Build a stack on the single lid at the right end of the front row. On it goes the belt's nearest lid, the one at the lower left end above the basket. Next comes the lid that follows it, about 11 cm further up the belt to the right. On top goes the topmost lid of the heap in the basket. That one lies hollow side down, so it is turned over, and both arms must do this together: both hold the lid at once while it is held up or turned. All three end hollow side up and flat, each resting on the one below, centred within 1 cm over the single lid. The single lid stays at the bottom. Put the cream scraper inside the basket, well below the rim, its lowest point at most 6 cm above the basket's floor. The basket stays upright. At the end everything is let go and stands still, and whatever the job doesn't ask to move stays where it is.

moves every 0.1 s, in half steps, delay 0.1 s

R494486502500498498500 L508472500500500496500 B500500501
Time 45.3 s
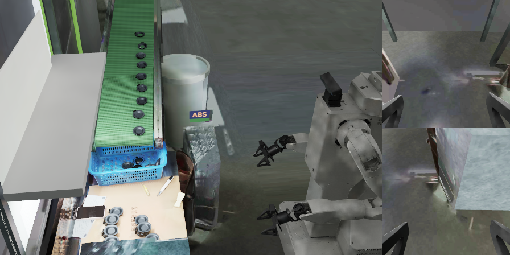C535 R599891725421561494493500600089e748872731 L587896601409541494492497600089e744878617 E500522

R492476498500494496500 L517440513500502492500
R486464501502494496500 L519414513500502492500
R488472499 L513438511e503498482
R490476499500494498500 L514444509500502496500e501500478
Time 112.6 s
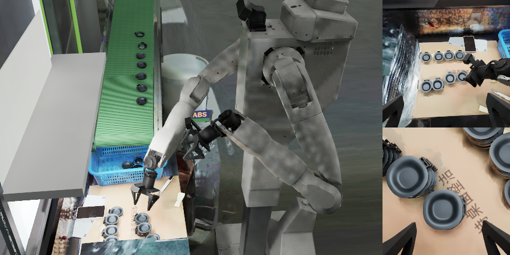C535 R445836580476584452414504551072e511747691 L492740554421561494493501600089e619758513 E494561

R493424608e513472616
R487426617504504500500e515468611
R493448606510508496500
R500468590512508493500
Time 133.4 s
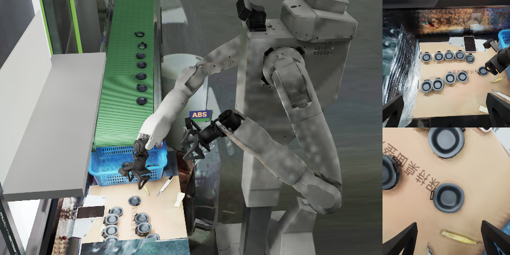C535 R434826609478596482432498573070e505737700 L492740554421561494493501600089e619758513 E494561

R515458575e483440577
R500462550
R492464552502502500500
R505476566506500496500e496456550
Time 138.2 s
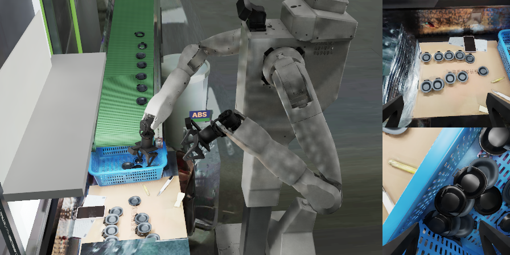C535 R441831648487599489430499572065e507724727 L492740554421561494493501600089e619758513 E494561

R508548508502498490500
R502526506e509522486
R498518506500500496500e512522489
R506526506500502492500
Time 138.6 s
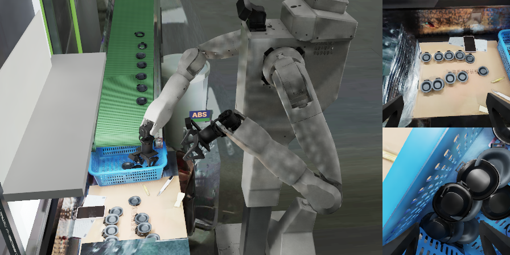C535 R442838647492599488429503571065e507727723 L492740554421561494493501600089e619758513 E494561

R507532518504502494500
R506518508
R506510500
R502508502500500498500
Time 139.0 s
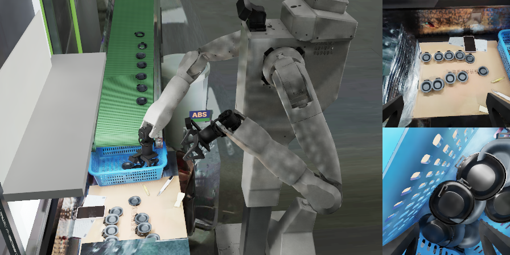C535 R443843650495599490430503571065e508730721 L492740554421561494493501600089e619758513 E494561

R502512504
R502512506e512514495
R502512504e514516497
R508516506
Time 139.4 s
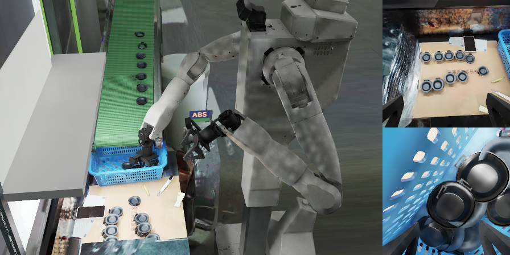C535 R443845651495599490430504571065e509731721 L492740554421561494493501600089e619758513 E494561

R506510506
hold
R500496498
R498494498
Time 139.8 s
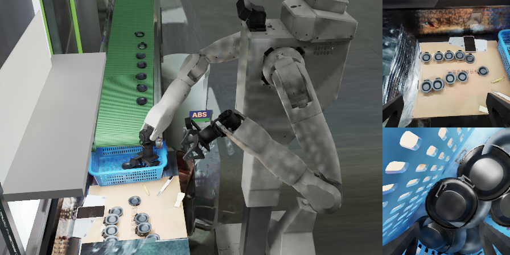C535 R444847652496599491430504571065e510732720 L492740554421561494493501600089e619758513 E494561

R498494498
R498496500
hold
hold
R500496498
R500496500
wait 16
R494500500498500502510
R488502501498500506510
R490500500498500506507
R492504502498500506510
R494508504498500506509
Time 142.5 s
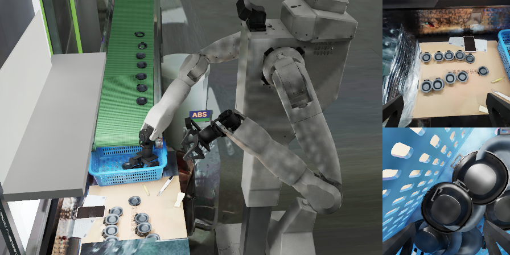C535 R442847652492599489430502571078e510733720 L492740554421561494493501600089e619758513 E494561

R498508502500500504505
R504512502e512514495
R504514502e512516493
R506514500
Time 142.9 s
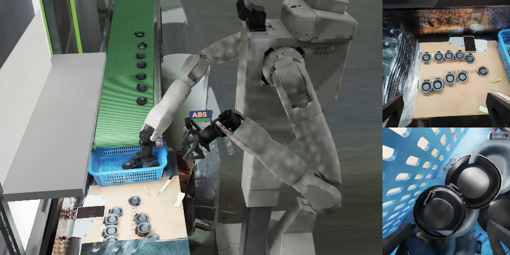C535 R440849652489599489430500571082e511734720 L492740554421561494493501600089e619758513 E494561

R508512500
R504510498
R504510498
R506510498
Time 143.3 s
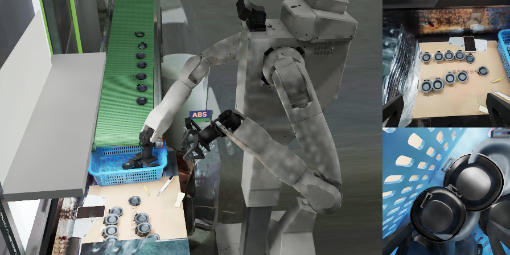C535 R440851653489599489430500571082e512735719 L492740554421561494493501600089e619758513 E494561

R506508498
R506508498
R506506498
R508504498
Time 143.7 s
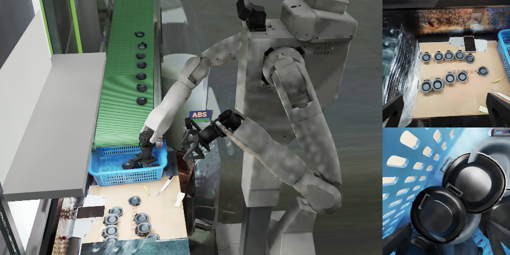C535 R440851653489599489430500571082e512736719 L492740554421561494493501600089e619758513 E494561

R508504498
R508504498
R508502498
R506502498
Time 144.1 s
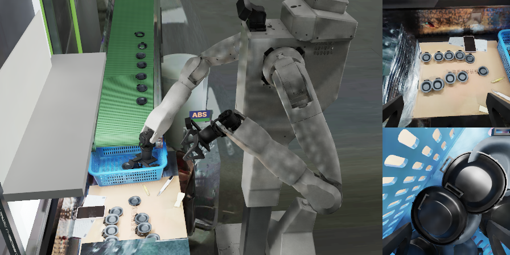C535 R440852653489599489430500571082e512736718 L492740554421561494493501600089e619758513 E494561

R504500498
hold
R502498498
hold
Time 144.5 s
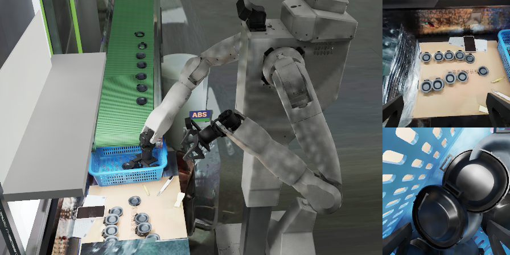C535 R440852653490599489430500571082e512736718 L492740554421561494493501600089e619758513 E494561

R502498498
R502498498
hold
R500500500
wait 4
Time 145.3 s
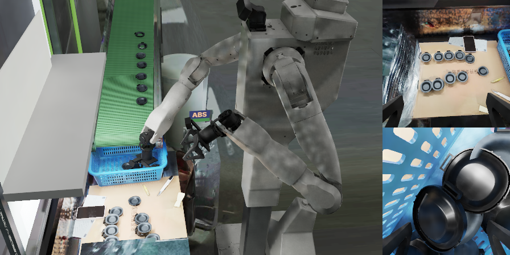C535 R441853653490599489430500571082e512736718 L492740554421561494493501600089e619758513 E494561

R500492500
R500486500
R500480500
R496476502
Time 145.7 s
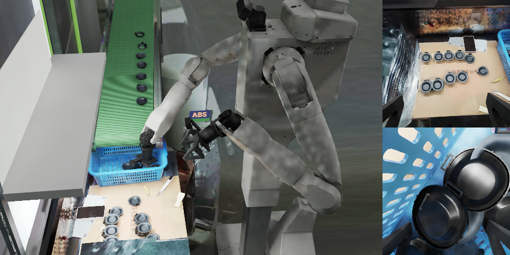C535 R442852652490599489429500571082e512736719 L492740554421561494493501600089e619758513 E494561

R492474506
R488472507500502504500
R488476507
R486482509
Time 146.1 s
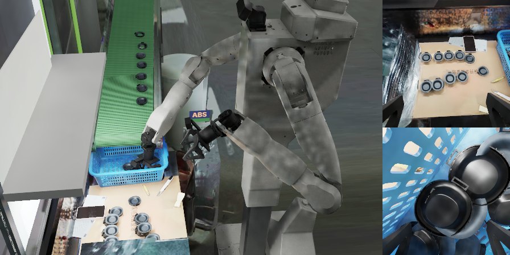C535 R443850650490599488429501570082e512736720 L492740554421561494493501600089e619758513 E494561

R484486511
R484486511
R484486511
R484486511
R488488509
R492492506
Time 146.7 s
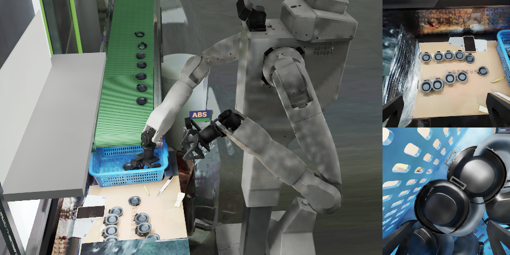C535 R443850651490599489429501571082e512735720 L492740554421561494493501600089e619758513 E494561

R496494502
R498496502
R498496502
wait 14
R500500500498500498500
R500502500
R500502500498502498500
R500504500
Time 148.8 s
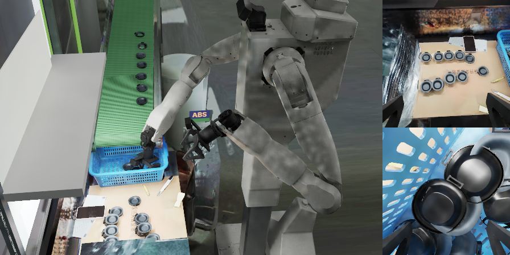C535 R443850652490599488430501571082e512735720 L492740554421561494493501600089e619758513 E494561

R502504500
hold
R506500494
R504498492
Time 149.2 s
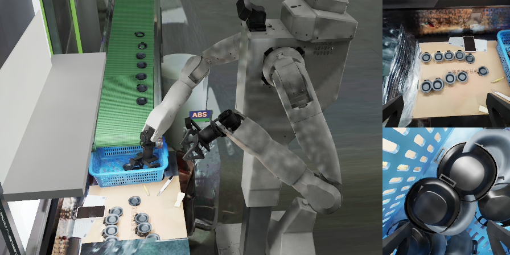C535 R442850653490599489430501572082e512735720 L492740554421561494493501600089e619758513 E494561

R504498492
R504498494
R504498498
hold
hold
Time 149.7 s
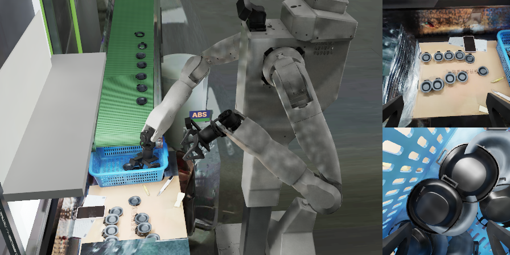C535 R442850652490599488430502572082e512735720 L492740554421561494493501600089e619758513 E494561

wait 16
R502498498498498498500
R506500494
R504498496
R508500496
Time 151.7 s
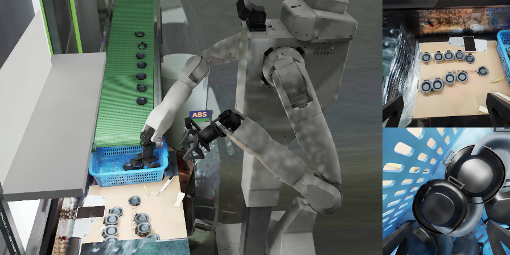C535 R443850651491599487430504571082e512735720 L492740554421561494493501600089e619758513 E494561

R506500498
R506500498
hold
hold
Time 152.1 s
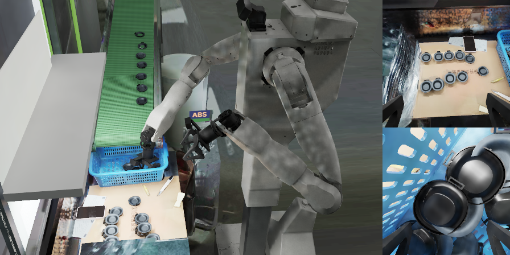C535 R443850651491599487430503571082e512735720 L492740554421561494493501600089e619758513 E494561

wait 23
R502498500500500500507
R506496502502500500507
R504500502
R506502496
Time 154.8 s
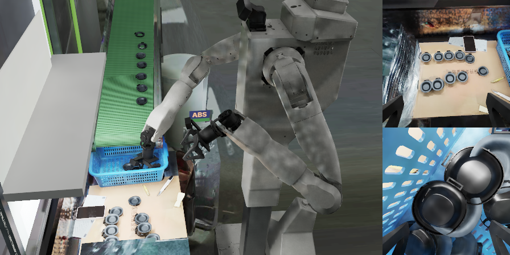C535 R442850651490599488430502571088e512736720 L492740554421561494493501600089e619758513 E494561

R504504498
R504506500
R502508502
R502506502
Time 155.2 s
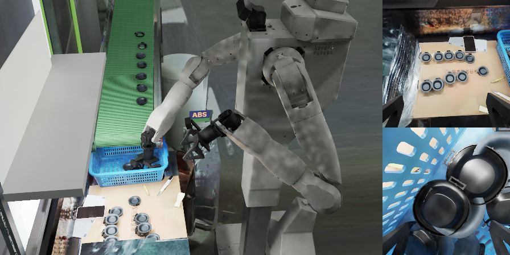C535 R443851651491599488430502571088e513736720 L492740554421561494493501600089e619758513 E494561

R500504502
R500500500
hold
hold
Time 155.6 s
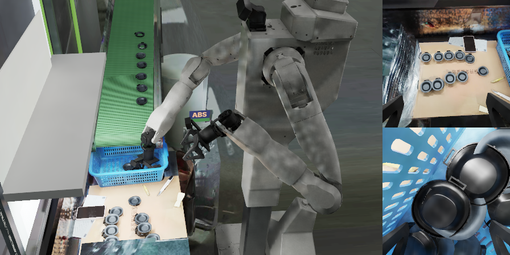C535 R443852651491599488430502571088e513736719 L492740554421561494493501600089e619758513 E494561

hold
R500500500
R500502500
hold
R500500500
R500500498
R500502498
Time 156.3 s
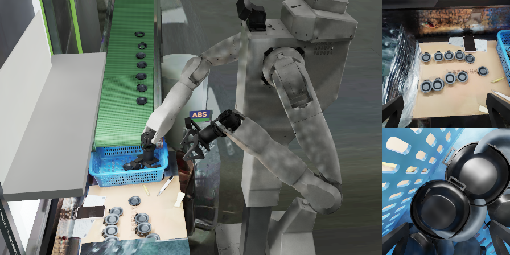C535 R443852651491599488430502571088e512736719 L492740554421561494493501600089e619758513 E494561

R500502498
hold
hold
hold
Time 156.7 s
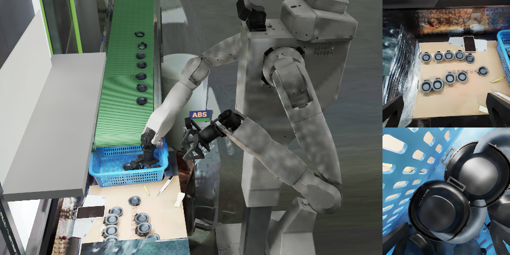C535 R443853651491599488430502571088e512737718 L492740554421561494493501600089e619758513 E494561

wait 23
R500498498500500500495
R500498498500500500495
R500498500500500500492
R500496502500500500495
R498496504
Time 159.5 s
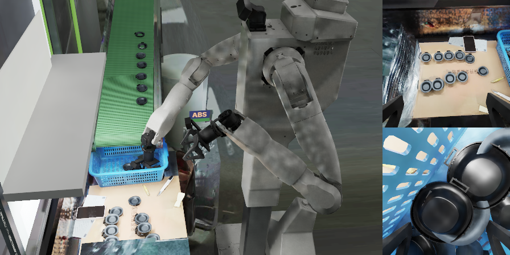C535 R443853651491599487430503571079e513737718 L492740555421561494493501600089e619758513 E494561

R498496504
R498496504
R498496502
R496496500500500500495
R492496500500500500495
R490496498500500500490
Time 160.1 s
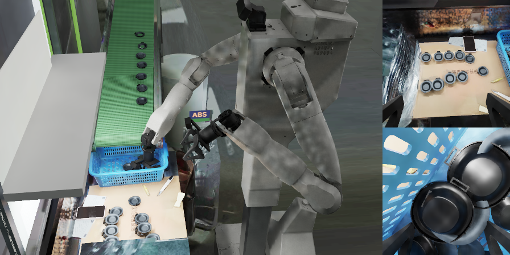C535 R443853650492599486430504571074e512737718 L492740555421561494493501600089e619758513 E494561

R486494499502500502490
R484494499502500502490
R482494501502500504490
R482494503502502504490
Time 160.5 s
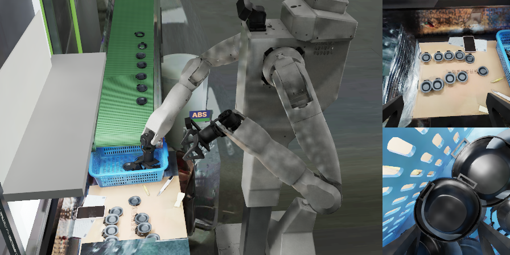C535 R444853649494599486430506571059e512737717 L492740555421561494493501600089e619758513 E494561

R482494505502502506490
R484494505502500506490
R486494505502500504490
R486494505502500504495
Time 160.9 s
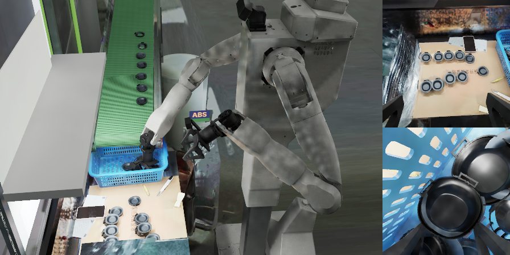C535 R443853649493599486430505571054e512737717 L492740555421561494493501600089e619758513 E494561

R488494505502500504495
R488494505502500504495
R488494505502500504505
R488494505
R488494505
R488494505
R488494505
R488494505
R488494505
R488494505
R488494505
R486492509
R487490513
R485484515
R485480515500502504500
